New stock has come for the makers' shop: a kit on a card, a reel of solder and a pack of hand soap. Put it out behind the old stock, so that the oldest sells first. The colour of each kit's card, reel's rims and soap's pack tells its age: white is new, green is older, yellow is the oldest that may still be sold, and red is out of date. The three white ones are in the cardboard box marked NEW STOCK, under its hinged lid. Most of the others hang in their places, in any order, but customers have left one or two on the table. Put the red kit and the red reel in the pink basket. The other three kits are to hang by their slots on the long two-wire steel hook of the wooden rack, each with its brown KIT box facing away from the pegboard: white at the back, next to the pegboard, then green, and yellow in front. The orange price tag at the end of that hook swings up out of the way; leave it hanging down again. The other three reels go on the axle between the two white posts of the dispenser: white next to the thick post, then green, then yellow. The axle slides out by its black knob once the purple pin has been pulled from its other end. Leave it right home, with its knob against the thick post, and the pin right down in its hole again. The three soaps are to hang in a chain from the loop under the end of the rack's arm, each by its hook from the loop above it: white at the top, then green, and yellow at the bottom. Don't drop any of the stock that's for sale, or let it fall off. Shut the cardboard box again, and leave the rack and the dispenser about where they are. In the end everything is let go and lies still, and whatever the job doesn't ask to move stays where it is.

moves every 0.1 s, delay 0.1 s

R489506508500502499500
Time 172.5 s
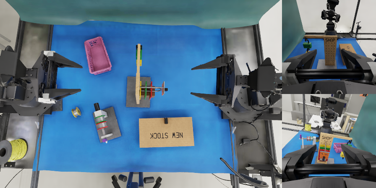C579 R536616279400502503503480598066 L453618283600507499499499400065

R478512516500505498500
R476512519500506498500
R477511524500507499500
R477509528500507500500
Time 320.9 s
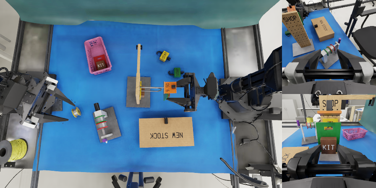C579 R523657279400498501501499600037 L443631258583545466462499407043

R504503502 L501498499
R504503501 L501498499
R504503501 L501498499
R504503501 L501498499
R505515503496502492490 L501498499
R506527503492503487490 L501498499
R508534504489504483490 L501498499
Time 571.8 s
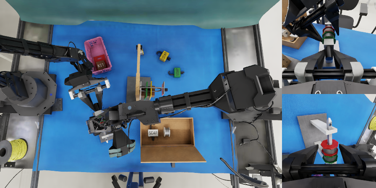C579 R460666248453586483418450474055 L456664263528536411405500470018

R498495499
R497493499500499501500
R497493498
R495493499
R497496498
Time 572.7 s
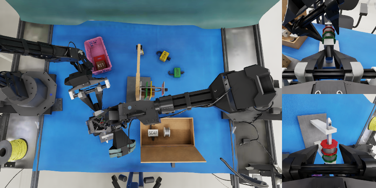C579 R460665248453586482418450473055 L456664263528536411405500470018

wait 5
R500500500500500500494
R500500499500500500494
R500500499500500500488
R500500500500500500488
R500500500500500500488
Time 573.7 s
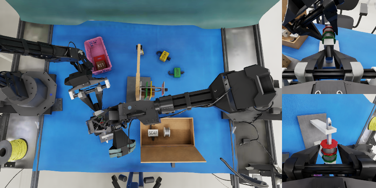C579 R460665248453586482418450473041 L456664263528536411405500470018

R500500500500500500488
R500500500500500500488
R501501500500500499494
R501501500500500499494
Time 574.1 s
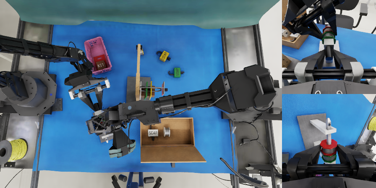C579 R460665248452586482418449473038 L456663263528536411405500470018

R500500500500500499494
R500500500500500500504
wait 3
R500502500 L498502500499500500500
L497504500497499501500
R500502499 L497503500
L497503501
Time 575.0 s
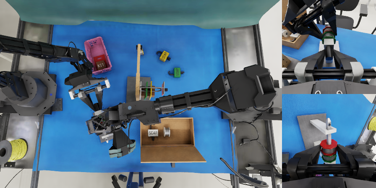C579 R460665248453586482418449473038 L456664263529535411405499469018

R500502499 L497503503
L496503505
L497502507
R500502500 L498501510501500500500
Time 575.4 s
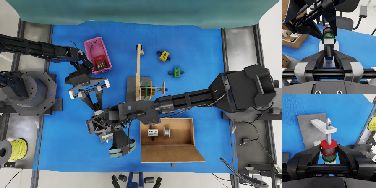C579 R460665248452586482418449473038 L455664263529534410405499469018

L498501510
L497501510
L498501508
L499501505
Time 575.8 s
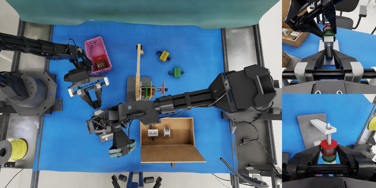C579 R460665248452586482418449473038 L455664266529534411405499469018

L499501504
L500501503
L500501503
L500501503
L500500503
L501499502
L501499503
L500500502
R501502498 L501500503
R503501495 L500499502
R504501493 L501499502
R505501493 L500500502
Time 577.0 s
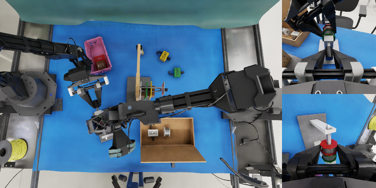C579 R460665248452586483418449474038 L455664266528534411405499469018

R505500491 L500499502
R506500489 L500500502
R507500488 L500500502
R508499486 L500500502
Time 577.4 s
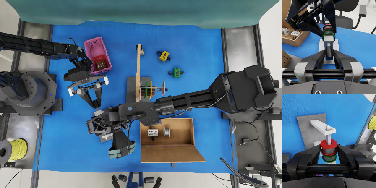C579 R460665247452586483418449475038 L455664266528534411405499469018

R509500485 L500499502
R507499487 L500500502
R506499491 L500500502
R505499493 L501499502
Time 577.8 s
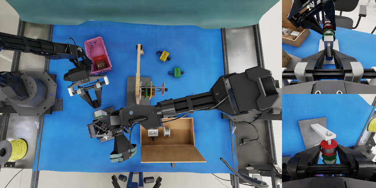C579 R461665245452586483418449474038 L455664266528534410405499469018

R504499494 L500500502
R503498494 L500499502
R503497494 L500500502
R503497494 L500500502
R504497494 L500500502
R503497495 L500500502
R503497495 L500500502
R502497497 L500499502
R502498497 L500500502
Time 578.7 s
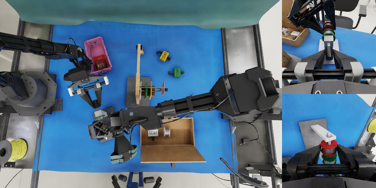C579 R462665244453586483418450474038 L455664266528535410405499470018

R502497498 L501500502
R502497498 L501500503
R502497498 L501500502
R502497498 L500500502
R502498498 L501500502
R502497498 L500500502
R502497497 L501500502
R501497498 L501500502
R501498500 L501499502
L500500502
R500498501 L500500502
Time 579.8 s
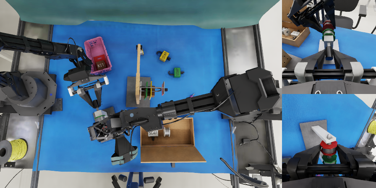C579 R462665243453587482418450473038 L455664266528535411405499470018

L501499502
R500498501 L500500502
R500498501 L501499502
L500499502
R500498501 L501500502
R500498501 L501499502
L501500502
R500498501 L499501502
R500498501 L497502501
R500498501 L498501504
L498500507
L498501506
L498501507
L498501508
L498501509
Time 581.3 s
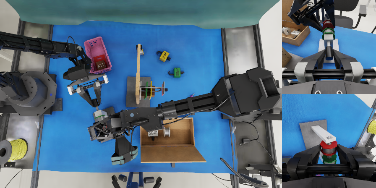C579 R462665243453586482418450473038 L454664268528535411405499469018

L498501509
L497502509
L498501507
L498501508
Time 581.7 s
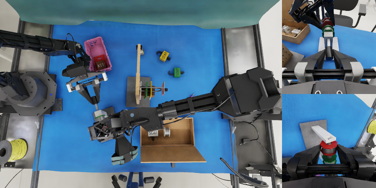C579 R462665243453586482418450473038 L453664270529535411405499469018

L498501508
L498501507
L498501507
L498501508
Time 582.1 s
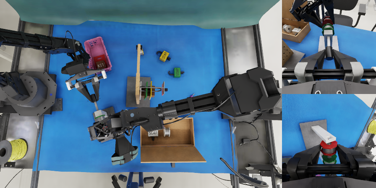C579 R462665243453586482418450473038 L452664272528535411405499469018

L498501507
L499501509
L498501509
L499501508
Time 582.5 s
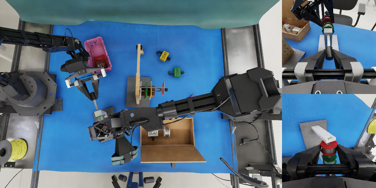C579 R462665243453586482418450473038 L451664274528535411405499470018

L498501508
L498501509
L499501508
L499501509
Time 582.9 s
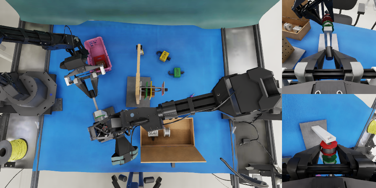C579 R462665243453586482418450473038 L450664277528535411405499470018

L498501509
L499501509
L500501505
L501500503
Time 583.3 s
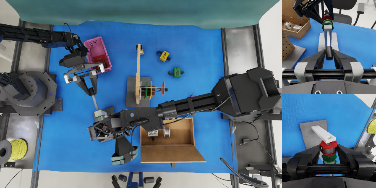C579 R462665243453586482418450473038 L450664279528535411405499470018

L501500503
L501501503
L501501503
L501501502
L501500502
L501500502
L501500502
L501500502
L501499502
L502500502
L501500501
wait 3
R503494501
R506488503 L501500501
R509484504499500499500 L501500501
R510484505
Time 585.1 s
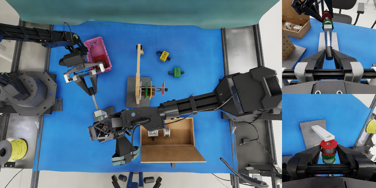C579 R464661243452586482418449473038 L450664279528535411405499470018

R511485505
R512484507
R505478516500500501500
R498473526500501502500
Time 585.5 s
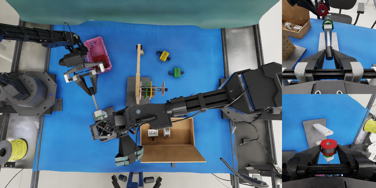C579 R467654244452586481418449473038 L450664279528535411405499470018

R491475535500503503500
R485477539500504505500
R482477538500504506500
R486483526499502504500
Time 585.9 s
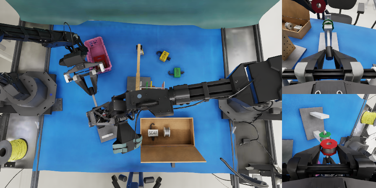C579 R463647257449584484419446476038 L450664279528535411405499470018

R490484527499502504500
R492486531500502503500
R491482537500503504500
R492485530500503503500
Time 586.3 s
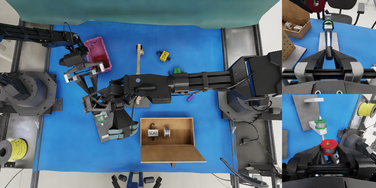C579 R461642267446582485421443478038 L450663279528535411405499470018

R496484531500503503500
R500484533500503503500
R501481537500503503500
R500486531499503503500
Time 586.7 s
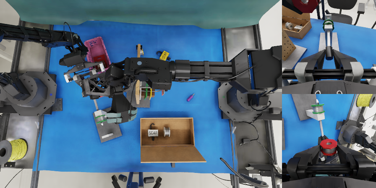C579 R461637279443581487421441481038 L450663279528535411405499470018

R503487532499503502500
R505485532500502503500
R508485537500502503500
R506490530
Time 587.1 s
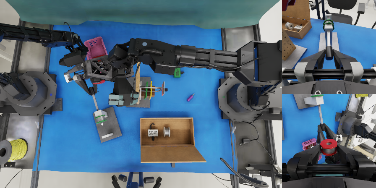C579 R462632289440579489423439482038 L450663279528535411405499469018

R508493531499503501500
R509496532500503501500
R510493537500503502500
R508496529
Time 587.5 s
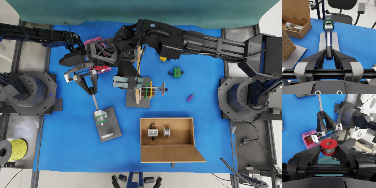C579 R465628300437577491424437483038 L450663279528535411405499469018

R508501532500503501500
R509503534500503501500
R510505539500503501500
R508505533500504500500
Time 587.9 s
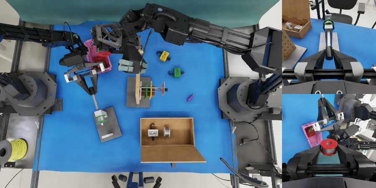C579 R468627311435576494425435485038 L450663279528535411405499469018

R508510532499504500500
R509516530498503499500
R511520534498503498500
R509518530498503498500
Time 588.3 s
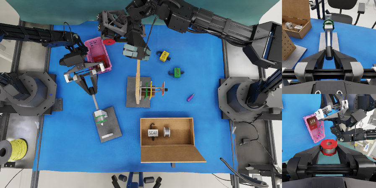C579 R471628322435576496425435487038 L450663279528535411405499469018

R509526527497503497500
R509534526497503496500
R511541529496503495500
R509536525496503495500
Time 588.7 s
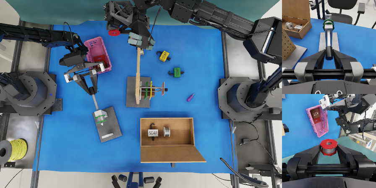C579 R475633331435576497424435490038 L450663279528535411405499469018

R510538524496503495500
R510542522496503495500
R512548523495503495500
R510539519496503496500
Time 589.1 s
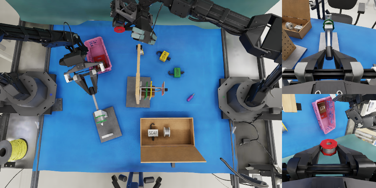C579 R479641338437578498422437494038 L450663279528535411405499469018

R510541519496503496500
R510546517496502495500
R512552519496503494500
R511542516496503495500
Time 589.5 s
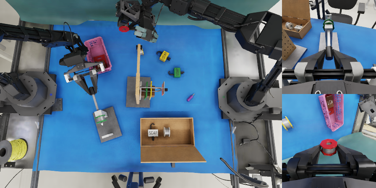C579 R482651345440580498420440497038 L450663279528535411405499469018

R510542515497503496500
R510548514498502496500
R511552514498503496500
R510544512497503496500
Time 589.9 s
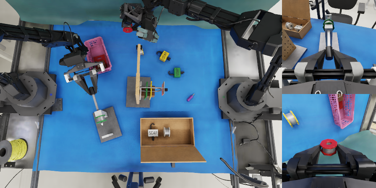C579 R485662350441581499419441498038 L450663279528535411405499469018

R509540510498502496500
R507538507499502496500
R507536505499501496500
R507533505498501497500
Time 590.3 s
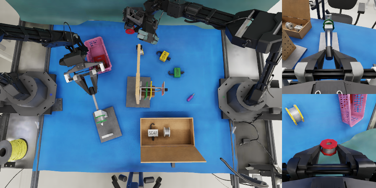C579 R486669353443582501418443499038 L450663279528535411405499469018

R507530504498501497500
R507528504498502497500
R506526503498501497500
R506526502498501497500
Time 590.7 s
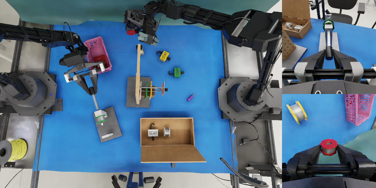C579 R487673354443582502418443499038 L450663279528535411405499469018

R506525502498501497500
R506525502498501497500
R507523501498501497500
R506520500498501497500
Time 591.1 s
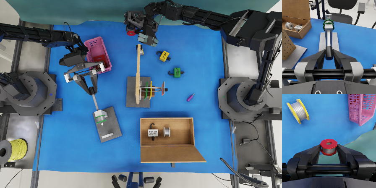C579 R487676355443582503418443499038 L450663279528535411405499469018

R506518500498501497500
R505517499497500497500
R505517499497500497500
R505516499497501497500
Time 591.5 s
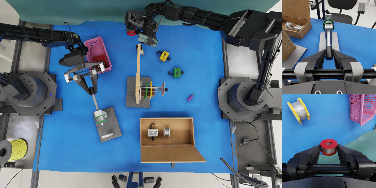C579 R487677355444583503417444500038 L450663279528535411405499469018

R505515500498501498500
R505515500498501498500
R505515500498500498500
R505514500498500498500
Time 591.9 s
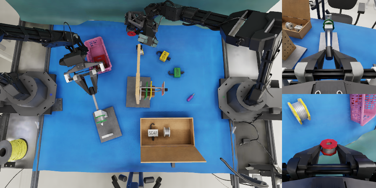C579 R487677355444583503417444500038 L450663279528535411405499469018

R505515500497500498500
R505515499497501497500
R505515499497501497500
R504515499498501498500
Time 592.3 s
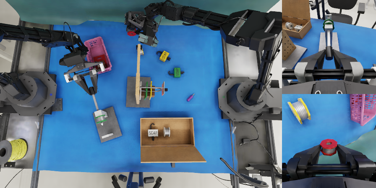C579 R487677355444583503417444500038 L450663279528535411405499469018

R504515500498501498500
R504515499498500498500
R504515498498500497500
R504514499497500498500
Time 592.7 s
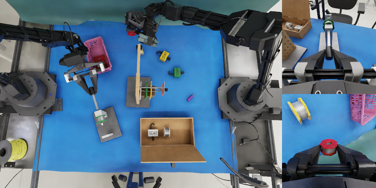C579 R487677355444583503417444500038 L450663279528535411405499469018

R504514498497500498500
R504515498497500498500
R504515499498501498500
R504515499498501497500
R504514499498500497500
